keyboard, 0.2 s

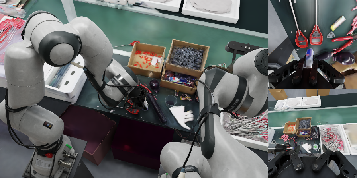R 357 747 514, 10 87 48, 96 4 -27, 89. L 64 1112 580, 52 84 -15, 28 0 96, 29. Camera 1151, 0 85 52, 100 0 0

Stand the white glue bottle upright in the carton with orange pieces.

L> r38 w1 x29
